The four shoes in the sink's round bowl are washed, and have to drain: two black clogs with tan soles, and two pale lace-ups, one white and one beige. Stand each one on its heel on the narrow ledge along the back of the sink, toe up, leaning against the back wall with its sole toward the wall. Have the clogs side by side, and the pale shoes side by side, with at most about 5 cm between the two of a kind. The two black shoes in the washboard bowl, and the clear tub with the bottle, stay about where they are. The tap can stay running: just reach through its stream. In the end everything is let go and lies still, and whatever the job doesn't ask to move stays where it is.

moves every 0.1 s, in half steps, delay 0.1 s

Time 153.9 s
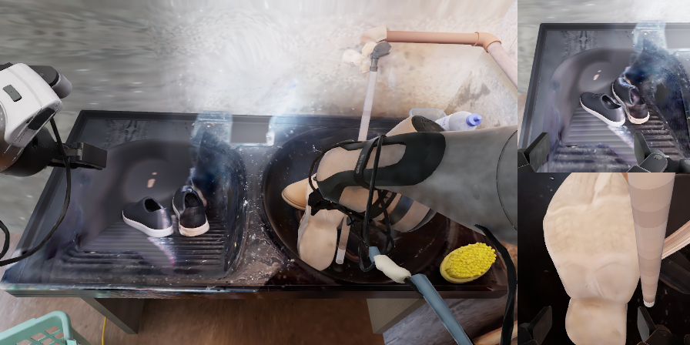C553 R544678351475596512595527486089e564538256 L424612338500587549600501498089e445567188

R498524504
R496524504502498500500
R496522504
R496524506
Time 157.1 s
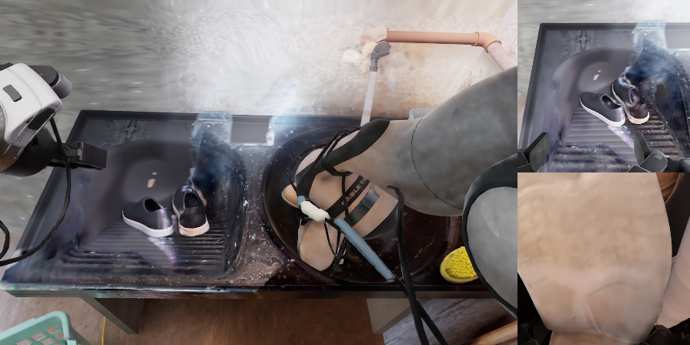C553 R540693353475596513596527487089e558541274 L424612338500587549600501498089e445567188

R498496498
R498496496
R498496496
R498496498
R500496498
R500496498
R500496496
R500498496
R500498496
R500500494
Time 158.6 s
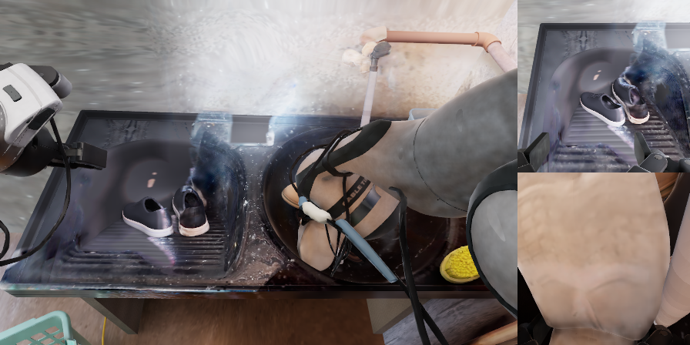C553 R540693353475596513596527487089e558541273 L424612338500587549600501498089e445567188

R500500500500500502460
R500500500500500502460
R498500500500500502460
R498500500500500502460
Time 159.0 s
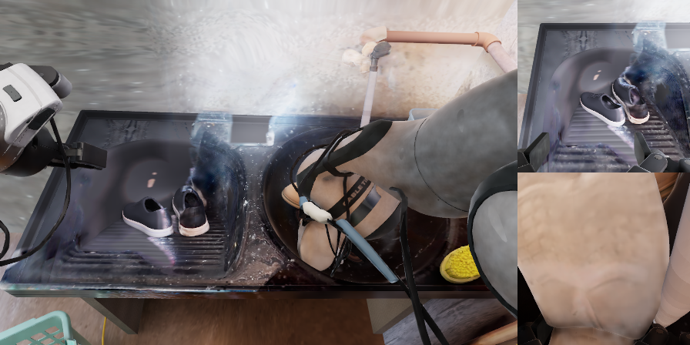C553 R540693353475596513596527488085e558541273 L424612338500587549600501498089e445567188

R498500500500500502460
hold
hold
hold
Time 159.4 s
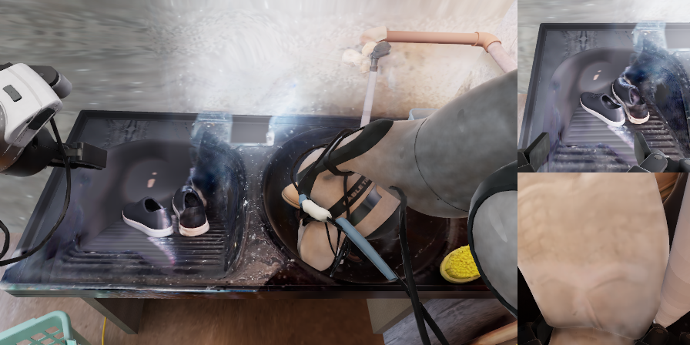C553 R540693353474596513595527488085e558541273 L424612338500587549600501498089e445567188

hold
R500470500
R504438498
R506408498
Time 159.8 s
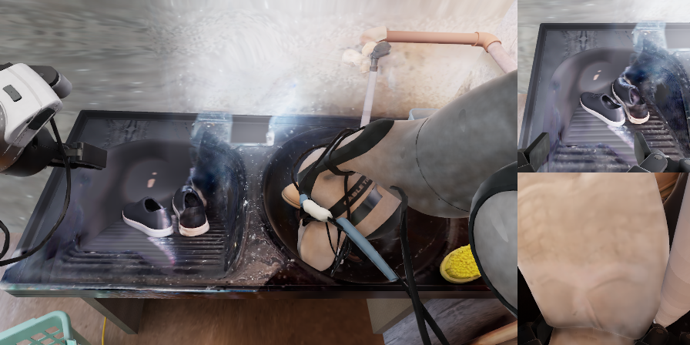C553 R540692352474596512595528489085e559540270 L424612338500587549600501498089e445567188

R510386501
R508406500506504498490
R506434498506506498490
R504466496504506498490
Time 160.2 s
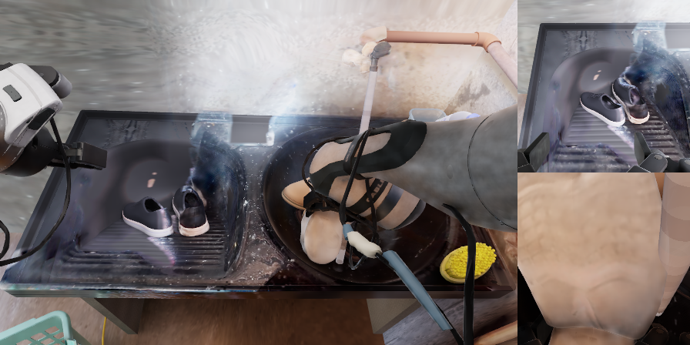C553 R541679353472595512595529489085e563538261 L424612338500587549600501498089e445567188

R502484498502504496490
R502492502502504496490
R503492508502504496490
R501492510
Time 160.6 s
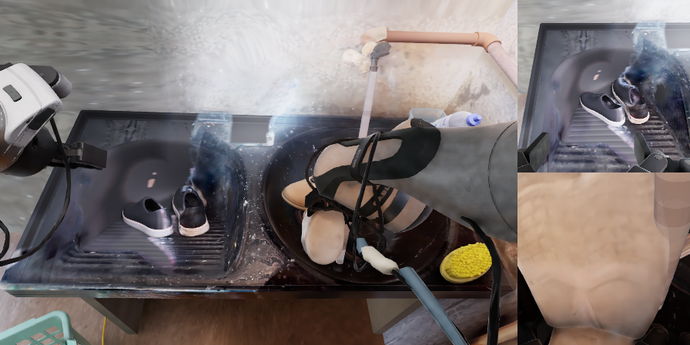C553 R541678351473596512595528488085e564538257 L424612338500587549600501498089e445567188

R501492510
R502494508
R500496508
R500500504
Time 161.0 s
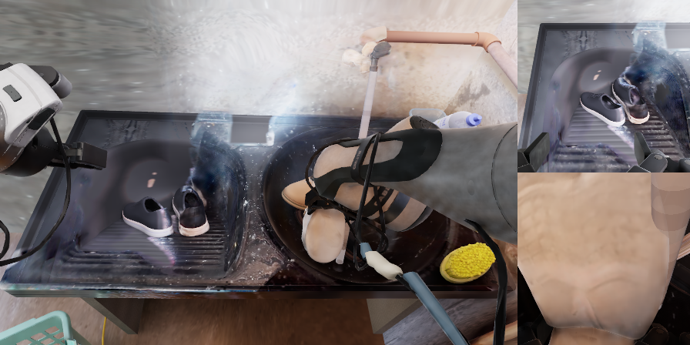C553 R542677352474596513595528487085e565538256 L424612338500587549600501498089e445567188

hold
hold
hold
hold
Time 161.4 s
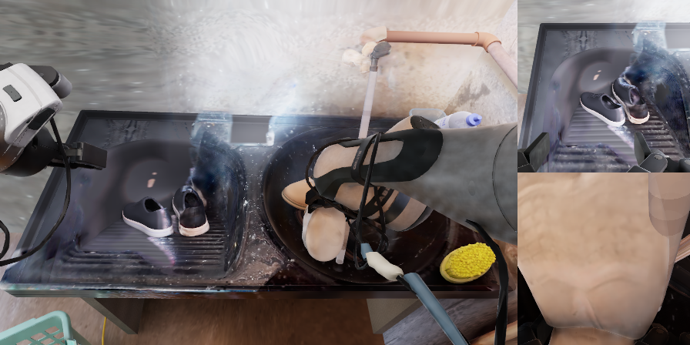C553 R542677352474596514595528488085e565538256 L424612338500587549600501498089e444565189

R490486507502490506490 L521486517494510494500
R481470515505480514490 L542472533491520489500
R477460521505476518490 L555462543487526485500
R473452522507472524490 L567456556483530483500
R470448524506472526490 L572456563479532481500
R468448524506470526490 L576456569477532481500
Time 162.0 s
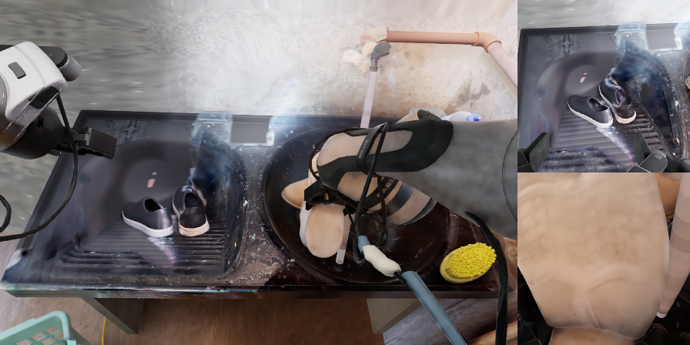C553 R539673354466593513594534499085e566538255 L432607343511589545599494487089e439560195

R473458518505476522490 L559466558481526485500
R469456518507474524490 L560468560481528485500
R465452518508472527490 L565468558481530483500
R465448520508470529490 L569464556481532481500
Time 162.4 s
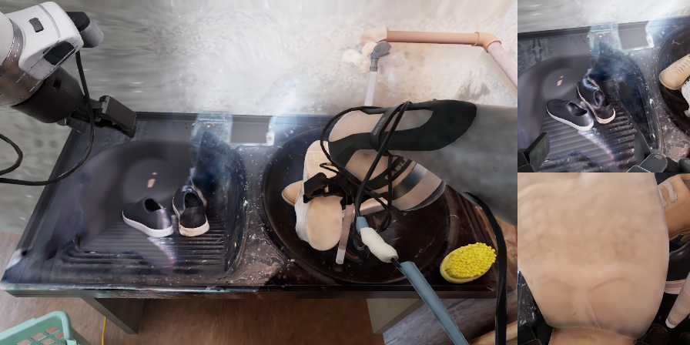C553 R536668356457590511590542510085e567538255 L442603351523591535596486475089e433550207

R460436524510466531490 L576464561484536475500
R454426523512462535490 L580464563484540471500
R463436522510470529490 L561472552487534477500
R459430521512468531490 L557476548490536475500
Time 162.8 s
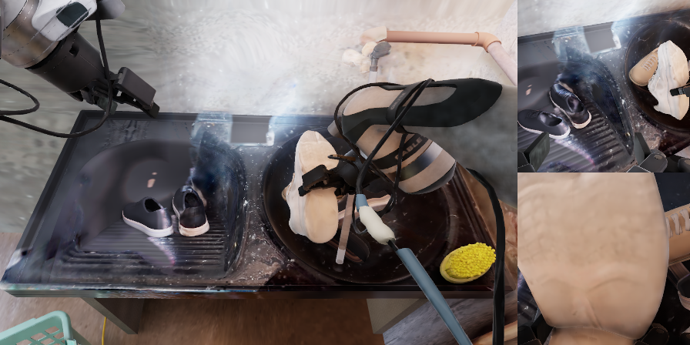C553 R531660358445583507582551525085e568538255 L452599357538589524588472461089e428544220

R453422519514464535490 L559474546490538471500
R445410517518460539490 L562472540492542465500
R443402517520460539490 L558474540494544464500
R455422517516470531490 L540480533498534474500
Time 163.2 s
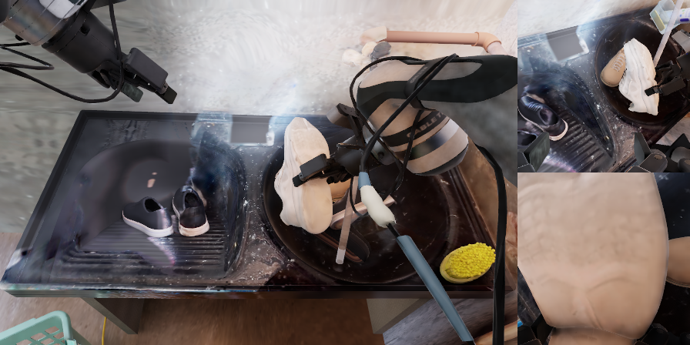C553 R525650358434575502569560541085e569538255 L461597362555582513574458448089e426540233

R453420513516470531490 L534482528498532474500
R449416509516470531490 L535482522500532472500
R453422509514472531490 L529480518500530474500
R451414509514472531490 L525484518502530474500
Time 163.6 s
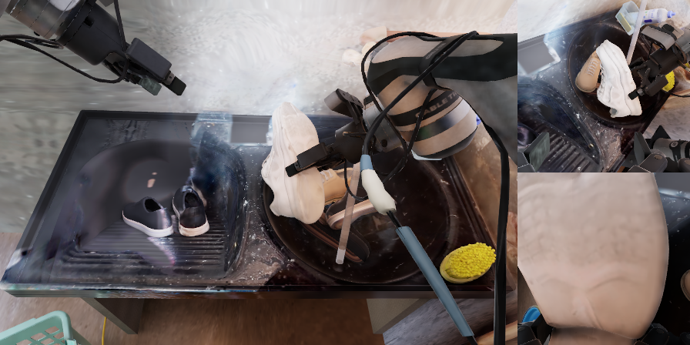C553 R518640358426567497556564553085e570538255 L466596365567574503560449438089e426539243

R449410507516472531490 L523484515502532472500
R450412505516474531490 L523484513502530474500
R446410503516474531490 L519486513504530472500
R442406500516472533490 L517486513504530472500
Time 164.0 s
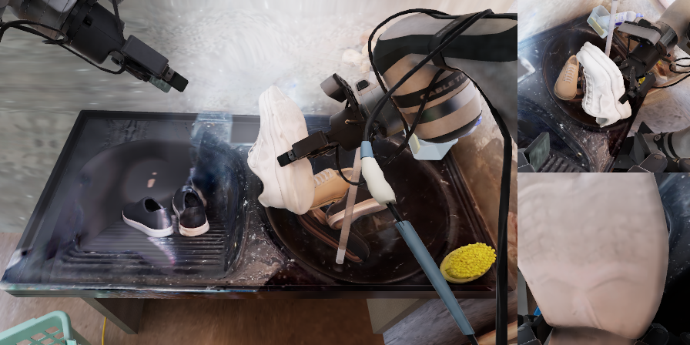C553 R512630357420559491542566563085e570538255 L469595365576565494544442431089e427538251

R440406498516472533490 L515486511504528472500
R438404500518472533490 L513488511504528472500
R438410502516474533490 L511488509506528474500
R442416502514476531490 L511488509505528476500
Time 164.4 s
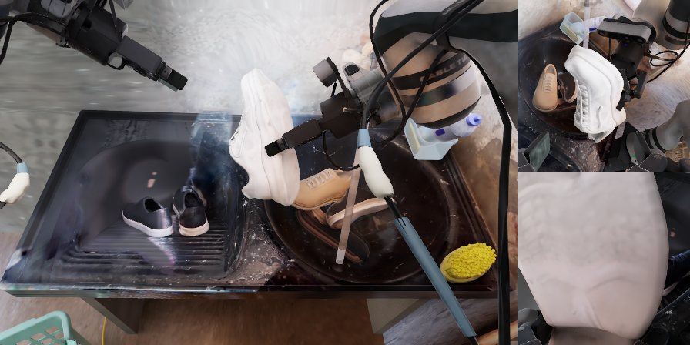C553 R503619354415550484525565571085e570538255 L471594365583553484526438426089e430539259

R453432507512480525490 L507490508505522482500
R461444512511480523490 L507492508505520484500
R465452514509482523490 L508492504505518484500
R467456516509484523490 L506490502503516486500
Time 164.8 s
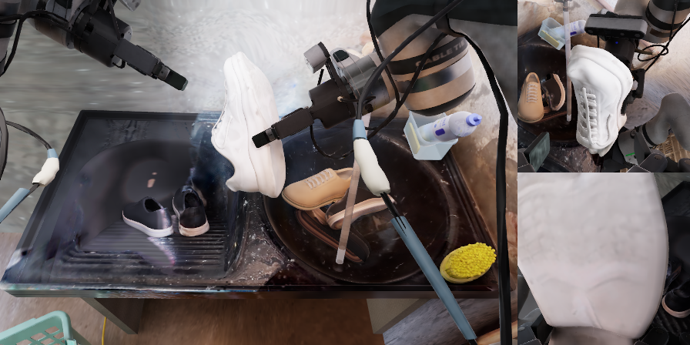C553 R497611353413544479514564576085e569538256 L472593365586546477513438423089e432539266

R471462518507486520490 L504492502503514486500
R475464518507488518490 L504492502503510488500
R479466519507488516490 L502492504503510490500
R479466517505488516490 L502492502502510492500
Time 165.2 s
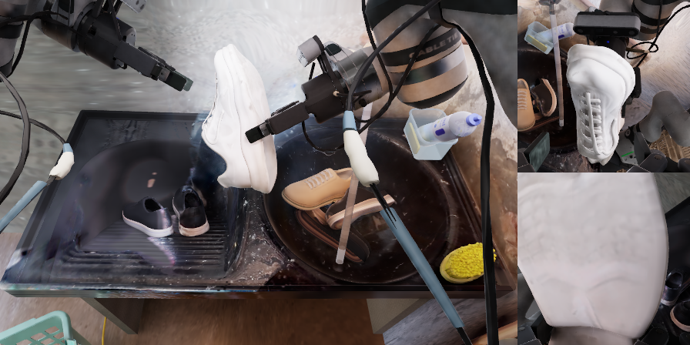C553 R494608352412541476507563578085e568538258 L473593365587542473506438422089e433540270

R479466517505490516490 L500490502502510492500
R479468517505490516490 L500492502502508492500
R485472517505492514490 L498492504502506492500
R489476517503494514490 L496492504502504494500
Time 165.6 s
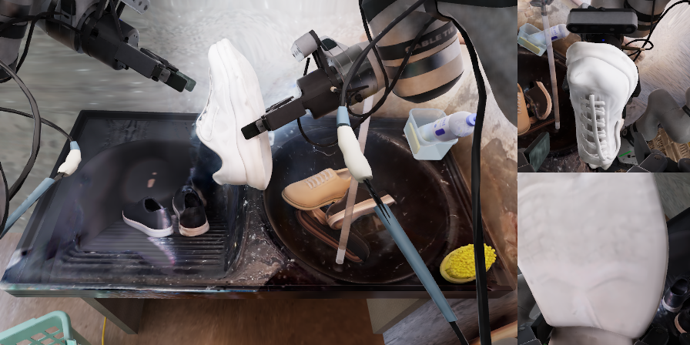C553 R492606352412539473504562579085e568538260 L474593364587539471501439421089e434541272

R491480517503494512490 L494492504
R493480518503496512490 L494490504
R493482518503496512490 L496490504
R493482518503496512490 L496492504
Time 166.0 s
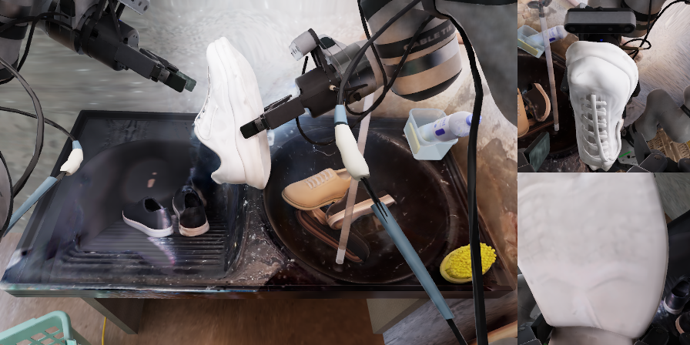C553 R491605353412538473502561579085e567538261 L474593364587538470500439421089e434541273

R495486516501496510490 L498496504
R497492512502498506490
R498498508
hold
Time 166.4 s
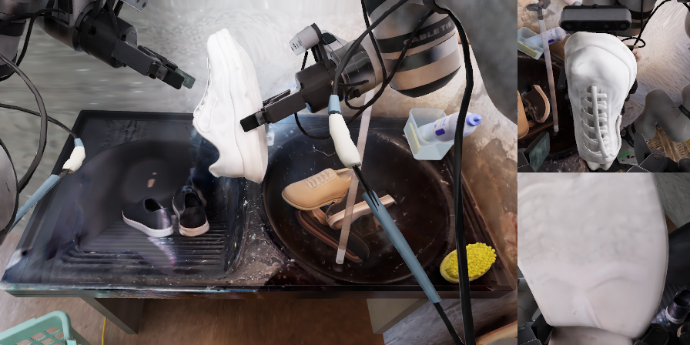C553 R491604355410534472498561580085e566538263 L473592365587538470499439421089e434541273

hold
R500498496
R502498496
R502498496
R502498496
R500498496
R500498496
R500498496
R500498496
R500498496
R500500496
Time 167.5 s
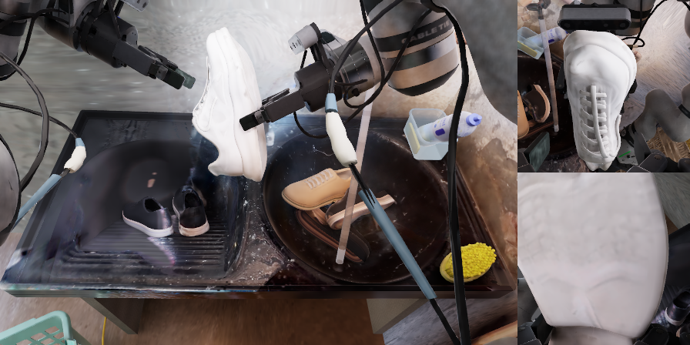C553 R491604355410534472498560580085e566538264 L473592365587538470499439421089e435541274

R500500496
R500502496
R500502496
hold
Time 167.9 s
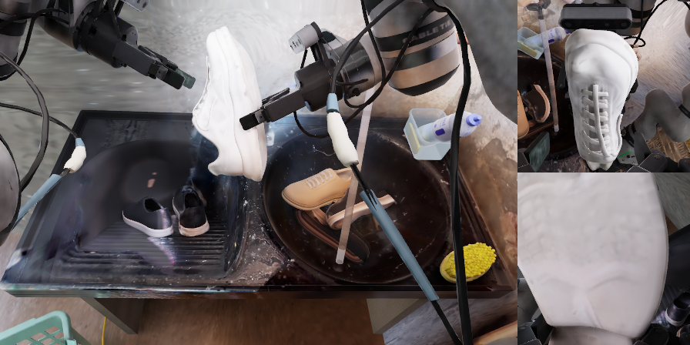C553 R491603355410534472498560580085e566538263 L473592365587538470499439421089e435541274

hold
hold
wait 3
L506506500500506492500
L512512503503510482500
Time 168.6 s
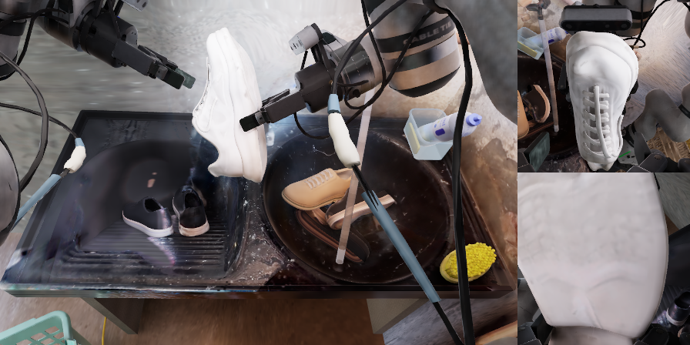C553 R491603354410534472498561580085e566538263 L473592365588537469498439420089e435541274

L518518501503510484500
L522526503501506490500
L536530496
L547528491
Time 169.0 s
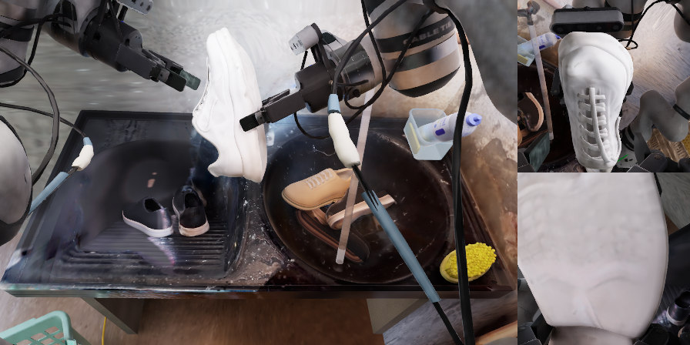C553 R491604354410534472498561579085e566538263 L476593364589532467491440420089e436542276

L551526487
L543522493
L537516490
L533514492
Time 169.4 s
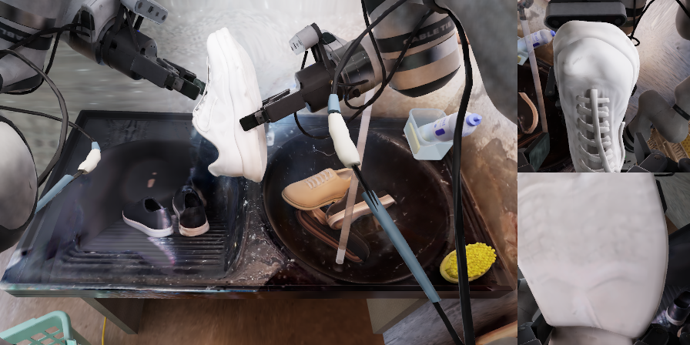C553 R491604355410534472498561579085e566538263 L481596362588531464490439421089e436542276

L531512492
L531512492
L531512492
L529512492
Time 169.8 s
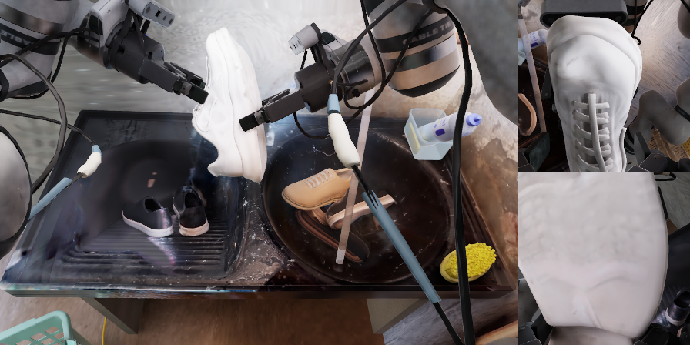C553 R491604354410534472498561580085e566538263 L484597361588531465490440421089e436541274

L528514494
L524512495
L520510497
L516508499
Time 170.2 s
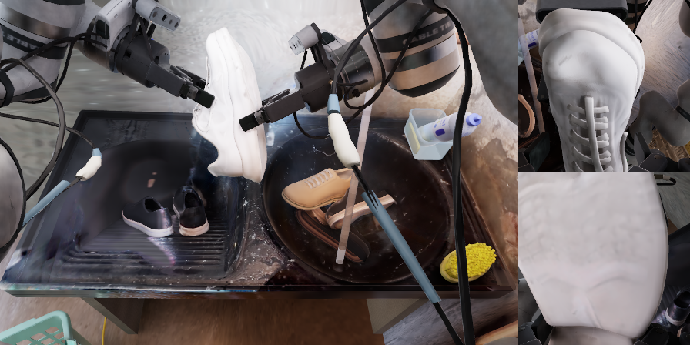C553 R491604354410534472498561580085e566538263 L486598360588531465489440421089e436541273

L514508501
L512506503
L512506503502498500460
L510506501502498500460
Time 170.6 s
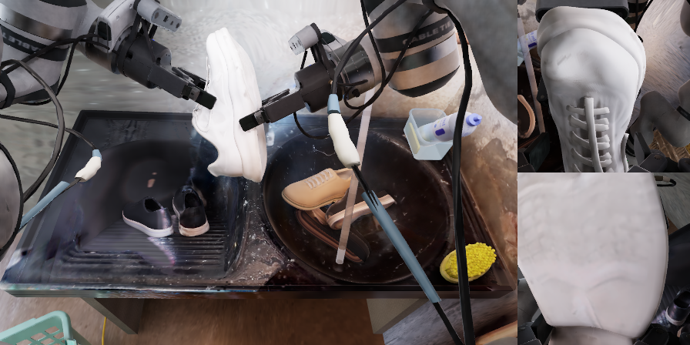C553 R491604354410534472498561580085e566538263 L487598360588531465490440420086e436541272

L506504500500498500460
L504504500500498500460
R494496498 L504504500500500500460
R492496500 L506502498500500500460
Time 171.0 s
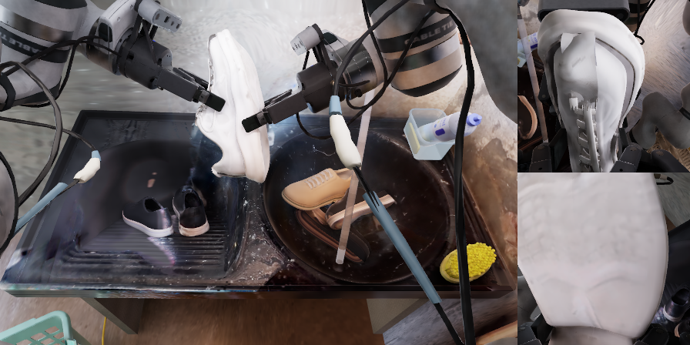C553 R492604355411536472499560580085e567538263 L487598360589531467491441420057e436540272

R492494500 L506502498500502502460
R492494500 L506502498500502502460
R492494500 L506502498500502502460
R492494500 L506502498
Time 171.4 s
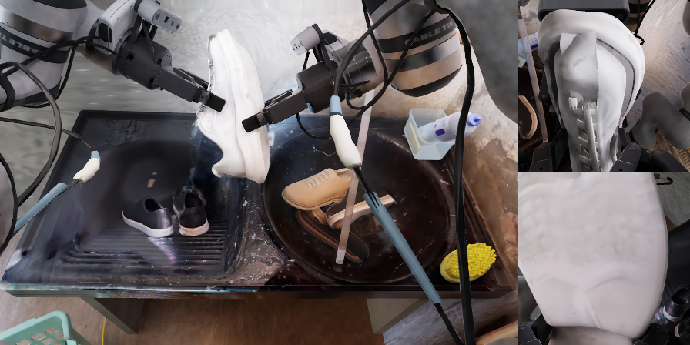C553 R492604355411536472499560580085e567538263 L487598360589531467491441420057e436540271

R492494500 L506502498
R492494500 L506502498
R492494500 L506502498
R492494500 L506502498
R492494500 L506502498
R492494500 L506502498
R492494500 L506502498
R492494500 L506502498
R492494500 L506502498
R492494500 L506502498
R492494500 L506502498
R492494500498498502514 L506502498
R492494500498498502505 L506502498
R492494500498498502505 L506502498
R494496500 L504502498
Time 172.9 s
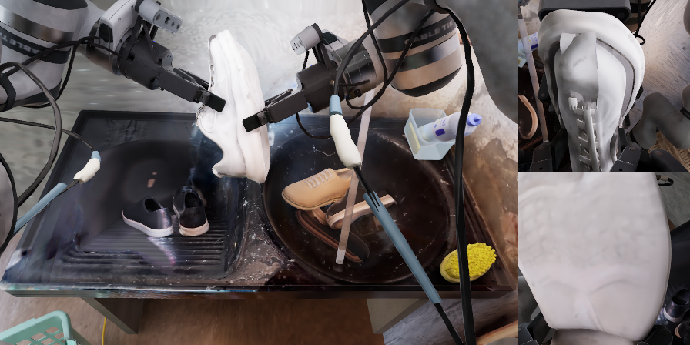C553 R491604355411535472499561580090e567538263 L488599360589532466491441420057e436540271

R496500500
R496500498
R496500498
R496500498
R496500498
R496500498
R496500498
R496500498
R522490507
R549480515
R555478517
R577474525 L494500502
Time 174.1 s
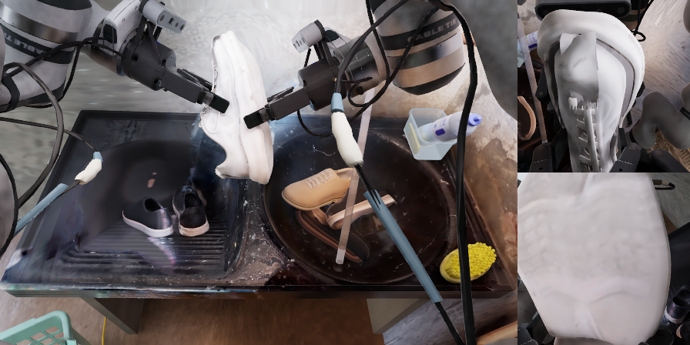C553 R494601355410534472499561579090e567538263 L490598360588532465490441420057e436540271

R590476530 L488502505
R586482527 L486502507
R585510519507490486500 L488520531499486510490
R579538511514484475500 L495536556499474516490
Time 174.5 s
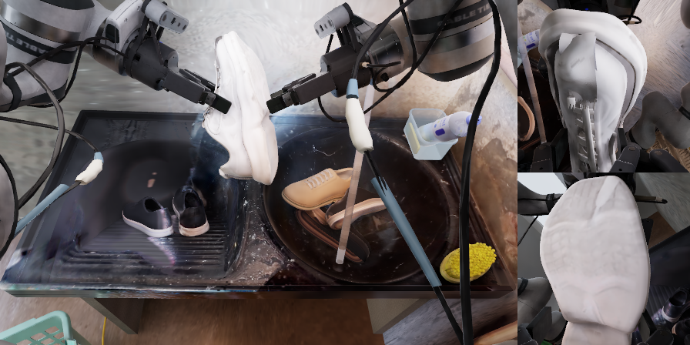C553 R503596359410534473498560580090e568539264 L489599360588533467492441420056e436540271

R562548506514482475500 L503532554499474516490
R556566505518478471500 L515530555497474518490
R556580505520476467500 L526530558495474520490
R548578507518478471500 L529520546495478518490
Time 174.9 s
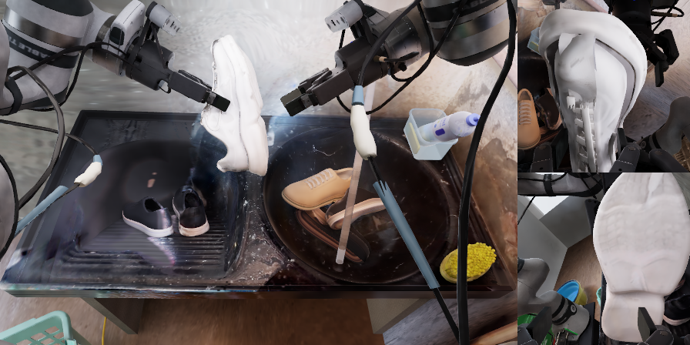C553 R511600358417547470500554584090e568539264 L487607371588543481511442420056e436540271

R549586511522478469500 L533520548495476520490
R553596517526476466500 L533522552493472524490
R561610522531474460500 L535522556492468528490
R565614524531474458500 L535520554492466530490
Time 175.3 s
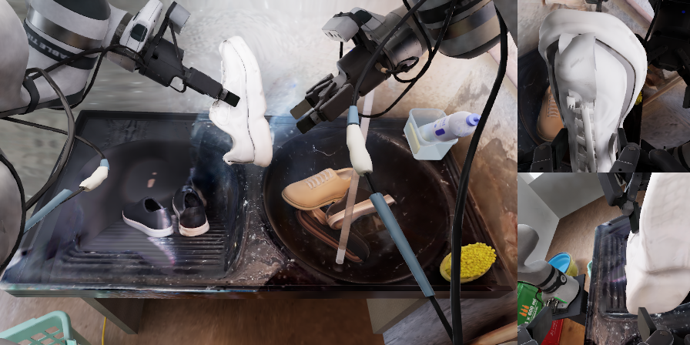C553 R516610358428562467499546589090e567539265 L490613381583555493531443424056e438540271

R551590521524480467500 L530506532495476522490
R551590523522478469500 L528500526495476520490
R555598523524478467500 L524498526497472522490
R551590521522480471500 L521492519497476518490
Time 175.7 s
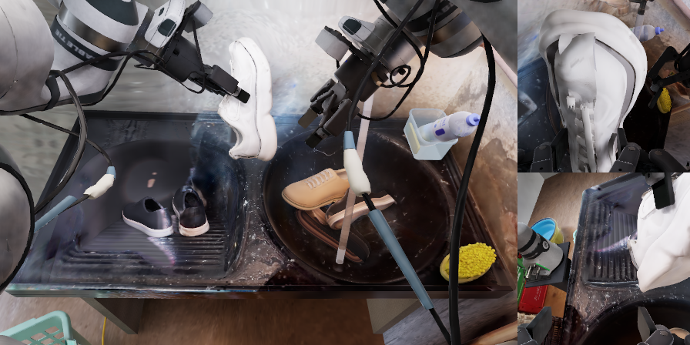C553 R522619360442576470498536593090e566539265 L492618389575566503550447432056e440540271

R551596521522478469500 L523494517497474518490
R555602523522476469500 L523496517497472518490
R551592521520478471500 L519496513497476516490
R553598525520476471500 L521498511499476518490
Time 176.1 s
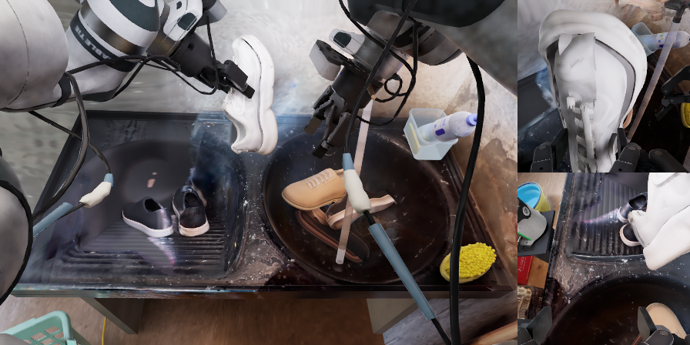C553 R527629363455585473495527596090e565539266 L494620394566574512565453440056e441540270

R556602530520476469500 L519498513499474520490
R554594529518476471500 L519498511499476518490
R554598531516474471500 L519496509501474516490
R554602535516472469500 L517498511501472518490
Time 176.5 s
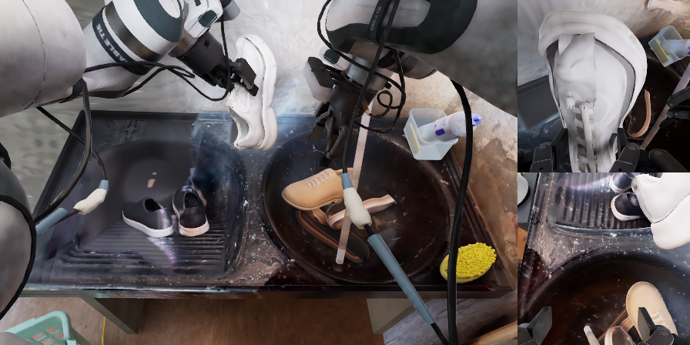C553 R532640367469592478491520598090e563539269 L495621398555581520577460449056e442540270

R552598535516474471500 L513498509501474516490
R552602539516472469500 L513500509503472516490
R551602543514470469500 L511500509505472518490
R550598541512470469500 L509502509505472516490
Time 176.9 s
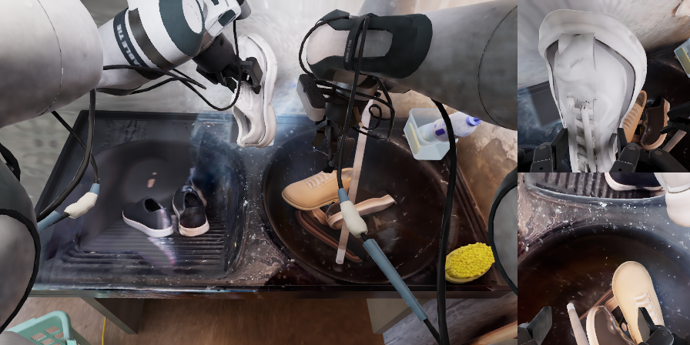C553 R537651373484597483484514598090e560541273 L495623402542586528587470461056e443540269

R549600545510468469500 L509502509505472516490
R549602551510468469500 L505504508507472516490
R545598551508468470500 L503504510509474517490
R543598555506466470500 L503508510511472517490
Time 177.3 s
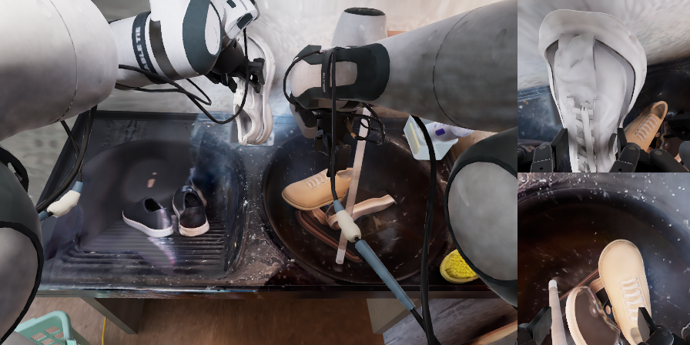C553 R542662379499599488476511596090e556543280 L494624404529589536594480473056e444540269

R540598559506464468500 L501510512511472517490
R538592562504466470500 L501512512513472515490
R534594562502466470500 L499514514513474513490
R532588560500468474500 L499514514515478511490
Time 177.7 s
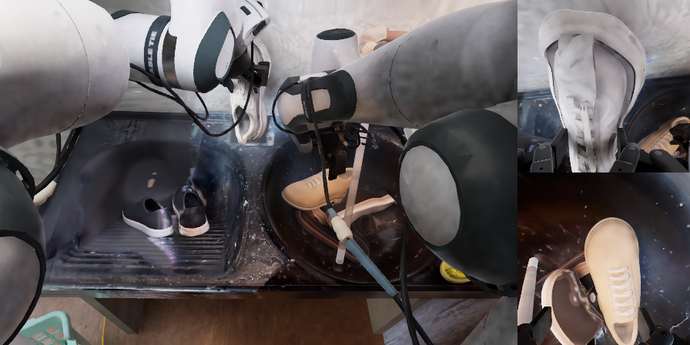C553 R545673385513599492466512593090e551547288 L492626406515588544599491486056e445540269

R531582556497470476500 L499514512513480511490
R529572550497474478500 L499512510511484509490
R527560542497476482500 L502508508510488507490
R524544530497480486500 L501508512512488505490
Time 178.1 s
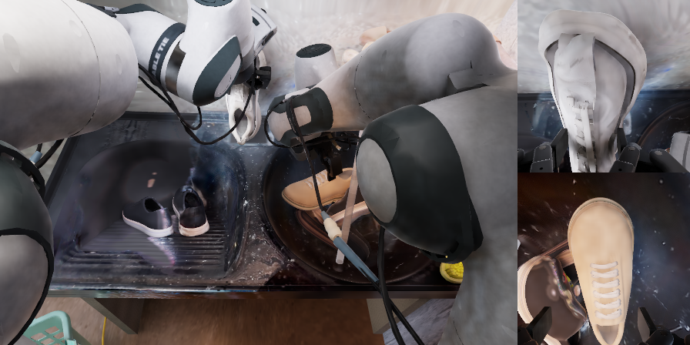C553 R546682391522597494459515590090e547552295 L491629408505586550600497495056e445540270

R523530521497484490500 L499510514514490505490
R521522513496486494500 L497512514514490505490
R521518511498488494500 L497514514512492505490
R522518507496488494500 L493514516510492503490
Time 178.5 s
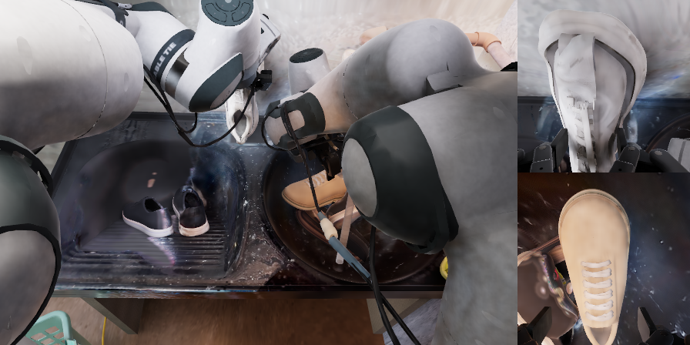C553 R546684393524597494458516589090e545554297 L490630409500583555600500500056e446541271

R522518507496488494500 L491512517512492503490
R520518505498490496500 L491510517512492505490
R516514507498494498500 L493506514508494502490
R512508505 L499502510506496500490
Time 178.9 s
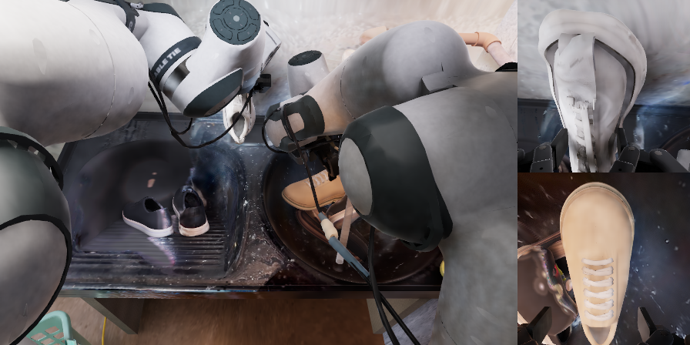C553 R548686393526596494454518587090e545555298 L488633411496581559600502505056e447541272

R506500504 L502498508
R502496502 L502496508
R498496500 L500494506
R498496498 L500496506
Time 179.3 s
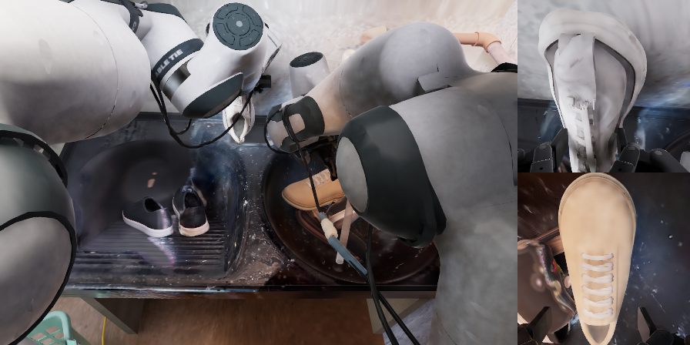C553 R549686394527596494453518586090e545555299 L489633411495580560600502506056e447541272

R498498496 L500496506
R498498496 L502498504
R498498496
R498498496
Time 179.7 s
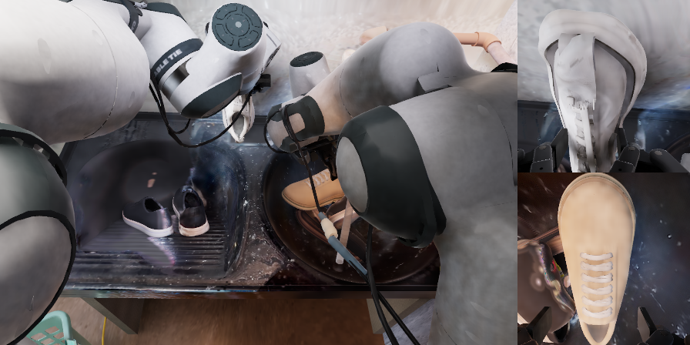C553 R549686394527596494453518586090e545555299 L488632412496580560600501505056e447541272

R498498496
R498498496
R498498496
R498498496
R498498496
R498498496
R498498496
R498498496
R498498496
R498500496
R500500494
R500502494
R500502496
